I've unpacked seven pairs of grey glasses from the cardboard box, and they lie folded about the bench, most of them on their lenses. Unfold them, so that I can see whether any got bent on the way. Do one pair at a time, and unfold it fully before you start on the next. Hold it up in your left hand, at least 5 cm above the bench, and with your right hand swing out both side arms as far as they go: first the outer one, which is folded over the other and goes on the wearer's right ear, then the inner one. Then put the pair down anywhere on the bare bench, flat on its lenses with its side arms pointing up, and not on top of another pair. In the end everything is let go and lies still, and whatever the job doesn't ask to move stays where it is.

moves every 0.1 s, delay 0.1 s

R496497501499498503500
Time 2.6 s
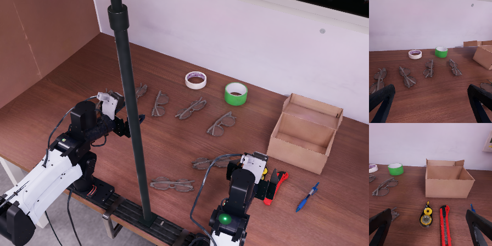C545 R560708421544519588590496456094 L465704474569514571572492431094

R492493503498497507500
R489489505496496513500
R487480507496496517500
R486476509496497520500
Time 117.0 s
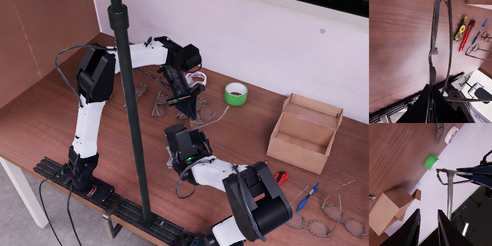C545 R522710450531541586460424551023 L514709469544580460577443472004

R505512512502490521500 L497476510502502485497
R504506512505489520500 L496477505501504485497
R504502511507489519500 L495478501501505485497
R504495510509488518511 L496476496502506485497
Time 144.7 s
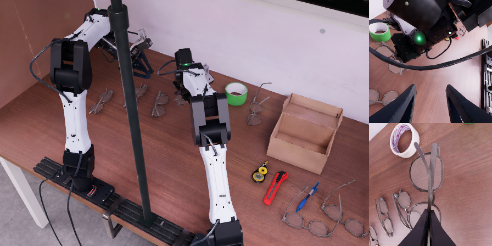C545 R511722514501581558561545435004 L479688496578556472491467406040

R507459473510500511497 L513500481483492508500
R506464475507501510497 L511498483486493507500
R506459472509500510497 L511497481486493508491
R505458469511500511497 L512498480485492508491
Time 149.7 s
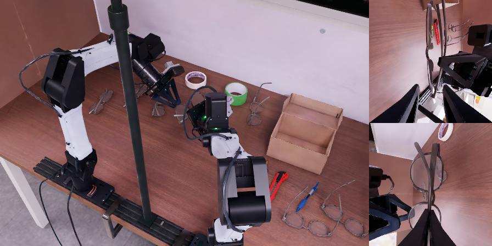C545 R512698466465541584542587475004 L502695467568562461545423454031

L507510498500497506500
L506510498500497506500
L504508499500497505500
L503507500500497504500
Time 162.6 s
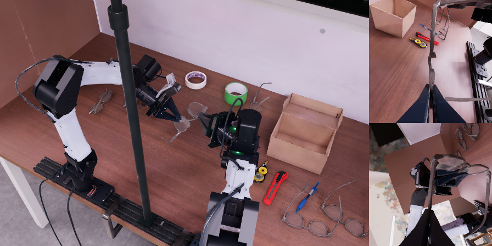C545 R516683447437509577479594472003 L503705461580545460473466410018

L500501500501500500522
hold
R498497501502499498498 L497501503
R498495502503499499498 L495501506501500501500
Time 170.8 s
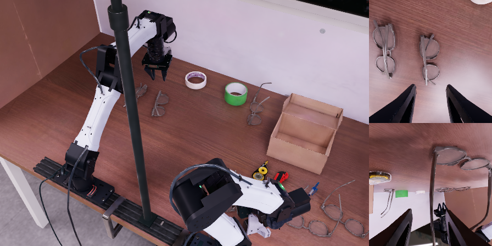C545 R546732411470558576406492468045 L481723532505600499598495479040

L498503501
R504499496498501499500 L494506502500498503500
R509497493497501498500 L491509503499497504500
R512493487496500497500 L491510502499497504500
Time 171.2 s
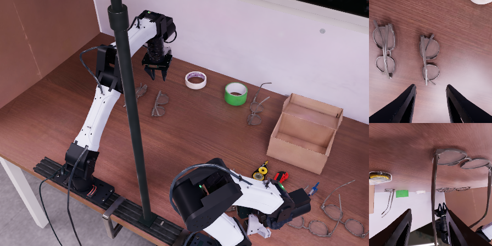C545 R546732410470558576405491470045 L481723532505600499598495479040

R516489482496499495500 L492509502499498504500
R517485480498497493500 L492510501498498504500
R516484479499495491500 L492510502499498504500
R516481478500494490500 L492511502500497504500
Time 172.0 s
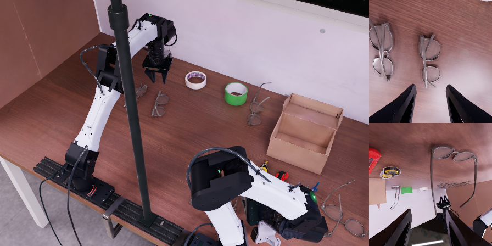C545 R551722400470557576405489471045 L481727532504600498598496479040

R506488488500496495500 L488508501501497504500
R506491490499496496500 L488504501501497504500
R505494492499496496500 L489500503502497503500
R504496494498497497500 L491498505504497502500
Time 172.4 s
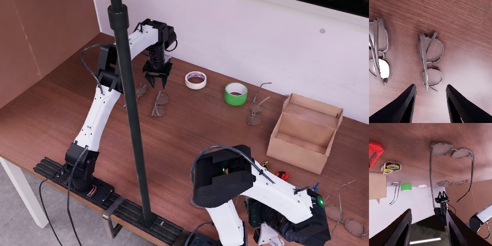C545 R551719398470556577405491470045 L480732532502600496598497479040

R504497495498497497500 L490500504503497502500
R504497495498498498500 L490498503503497503500
R504497495498498499500 L491495503503497502500
R503498496498498499500 L493494503502497502500
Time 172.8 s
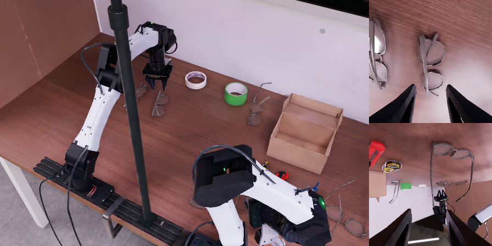C545 R552718397471556578405492470045 L480735532502600496598497479040

R503498496497498499500 L493492503502497502500
R503498496497498499500 L493491504503497502500
R503498496497498499500 L493491504503497501500
R503498496497498499500 L493491504503497502500
R503498496497498499500 L493491503503497502500
R503498496497498499500 L493491503503497502500
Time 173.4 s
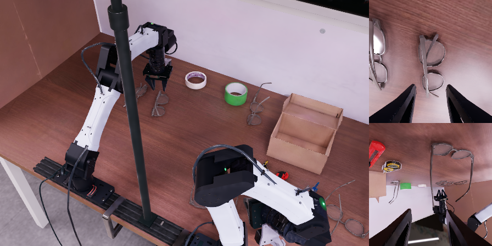C545 R552718397470556577405492469045 L480735532502600495598497480040

R502498497 L493491503502498502500
R501499498 L493491503503498502500
L493491504503498501500
L493491504503498502500
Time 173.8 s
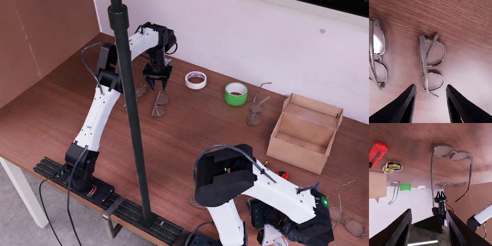C545 R552718396470558576405493468045 L480735532502600495598497480040

L493491503503498502500
L493491504503498502500
L493491503503498502500
L493491503503498502500
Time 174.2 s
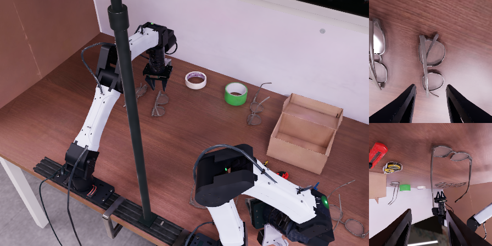C545 R553718396470558576406492468045 L480735532502600495598497480040

L493492503503498502500
L493492503503498502500
L493492503502498502500
L493491503503498502500
L493491504503498502500
L493492504503498502500
L493492503503498502500
L493491503503498502500
L493492503502498502500
L493492503503498502500
L493491504503498502500
L493492503502498502500
L493492503503498502500
L494491505503498501500
L493492503502498502500
L493492503503498502500
L494491505503498501500
L493492503503498502500
L493492503503498502500
L493491503503498502500
L493492503502498502500
L493492503503498502500
L493491504503498502500
L493492503502498502500
L493492504503498502500
L494491505503498501500
L493492504503498502500
L493491504503498502500
L493492503503498502500
L493492503503498502500
L493492503502498502500
L493491503503498502500
L493491504503498502500
L493492503503498502500
L493492503503498502500
L493492503503498502500
L493492503502498502500
L493492503502498502500
L494492503503498501500
L494492504503498501500
L493492503502498502500
L494492503502498501500
L494492504503498501500
L494492504503498501500
L494492503502498501500
L494492503502498501500
L494492503502498501500
L494492503502498501500
L494492503502498501500
L494492503502498501500
L494492503502498501500
L495492503502498501500
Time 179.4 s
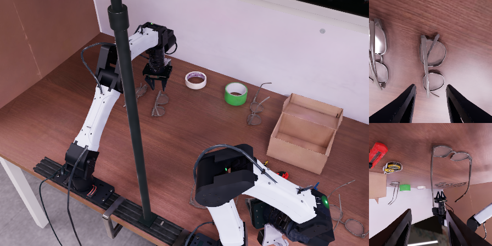C545 R553718396470558576406492468045 L479735532502600496598498480040

L497493503
L499495502
L500496502
L500496502
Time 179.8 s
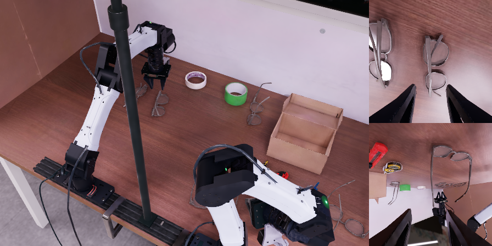C545 R553718396470558576406492468045 L478734532501600496598499481040

L501496502
L501496502
L500496502
L501496502
L500496502
L500496502
L501496502
L501496502
L501496502
L501496502
L501496502
L501496502
L501496502
L501498501
L500499501
hold
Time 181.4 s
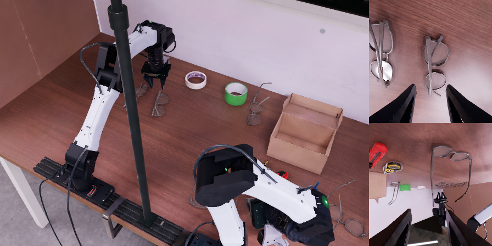C545 R553718396470558576406492468045 L479733533501600497598499482040

hold
R500501500 L500507501
L501514502
L499524501
L497533496498499501500
L495533493497499502500
L494528492497499502500
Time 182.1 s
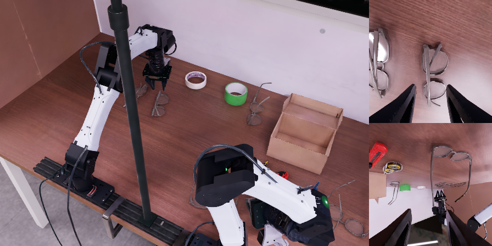C545 R553718396470558576406492468045 L479740535502600500598498482040

L495522494
L495520494
L495518494
L495518493
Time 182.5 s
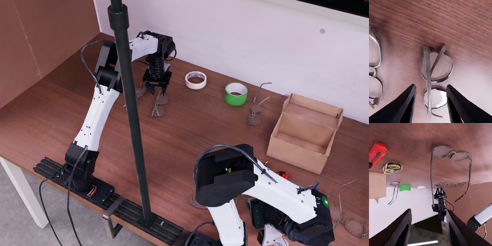C545 R553718396470558576406492468045 L479745534502600500598498482040

L495516494
L495514493
L496511494497500501461
L496510494497500501461
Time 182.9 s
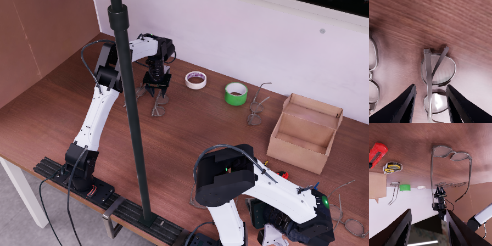C545 R553718396470558576406492468045 L479747534502600500598498482015

L497509495497500501485
L497509494497500501500
L497509495497500501500
L497509495497500501500
L499502497499500501497
L500495500500500500497
R500500501500499499500 L503485500
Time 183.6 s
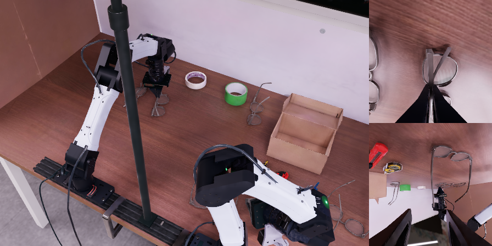C545 R553718396470558576406492468045 L478747534501600500598498483004

R501501501499499498500 L507475500
R505502503497496493500 L517470498505498497497
R507502505495494489500 L526470492508496495497
R506500503495495491500 L522479490506497496497
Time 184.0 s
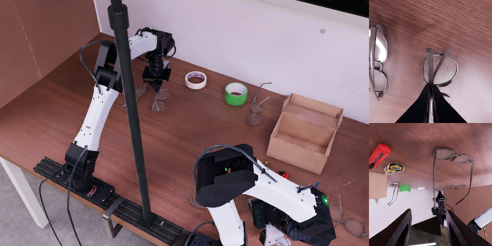C545 R554720397471561573407498465045 L480737535504600504599497485004

R510497505495495488500 L526482486506495495497
R515497507494493484500 L528488485506493494497
R513495506495494486500 L520497486503493496497
R513492509495495486500 L522493483504492494497
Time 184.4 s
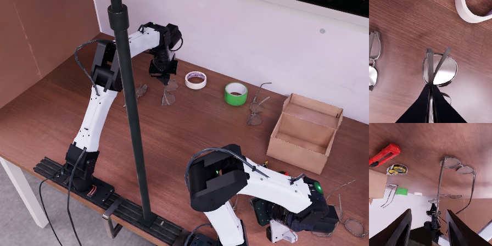C545 R557720399474568569410509458045 L489728533511598515599491490004

R515492512495494484500 L527490482505491492497
R514491510497495486500 L521494483503493494497
R513488512497496486500 L523491480503492492497
R514487515498495483500 L526492477504492490497
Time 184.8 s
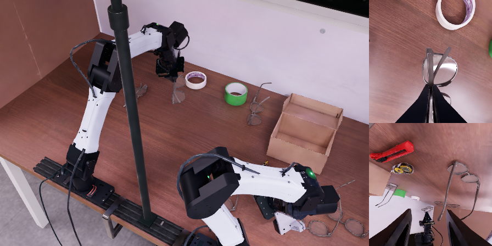C545 R560720402479573565415519451045 L498721531519595525598482495004

R513486514498496485500 L520497479502492492497
R510484515499497485500 L521494475502492491497
R510484519499496484500 L523494472503492490497
R510483518500497485500 L519497473501493491497
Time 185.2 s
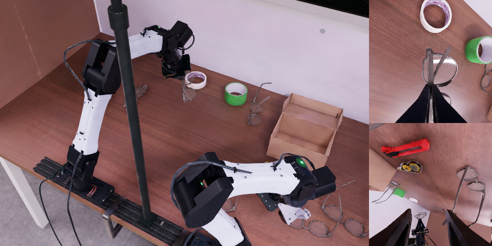C545 R563717408487576563424533444045 L505715526529589535595469501004

R508482520500498485532 L520496469501493490497
R507481522501498484532 L520496467501493488497
R506480521502498485514 L516500468499493490497
R503483521502499486500 L516499464498493489497
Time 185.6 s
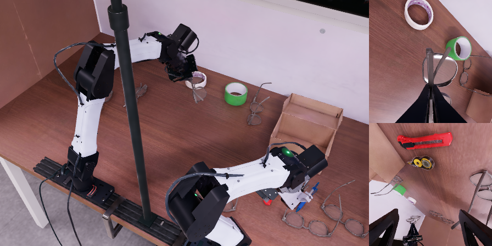C545 R564714415494576564433545441076 L513708517539582541589455505004

R500486523502499486500 L516500462498493487497
R498489520502499488500 L513503464498494489497
R494490520502500488500 L510503462497494488497
R491491523503499487500 L509503460497493487497
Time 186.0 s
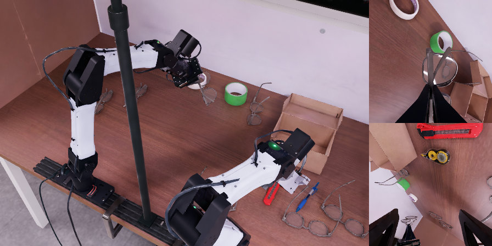C545 R563710423501574568443556440076 L518703508549575545581442508004

R491493519503500489500 L505507465496494489497
R489493518504501490500 L504506464496494488497
R486490522507500489500 L502507463496494487497
R487490518506500490500 L499511468495495490497
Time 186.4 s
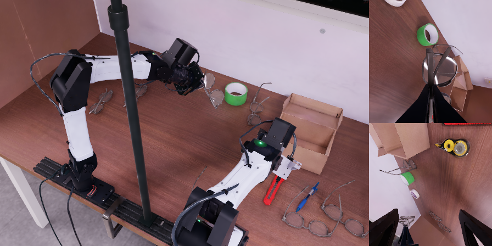C545 R558706434506567574457569442076 L521697496560563549567427512004

R485489517507500491500 L498510469495495490497
R481487518509500490500 L496510470495495489497
R481486517509499491500 L494512472495495490497
R479486514510500492500 L493512472495495490497
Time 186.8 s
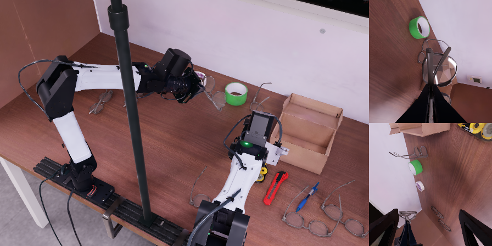C545 R549701442507557582467579448076 L521694487568553551553417516004

R477485514511500492500 L493513474495495489497
R476485512511499493500 L492515475495495490497
R477482510511500494500 L490515477494495490497
R476480509512500495500 L489516478494496491497
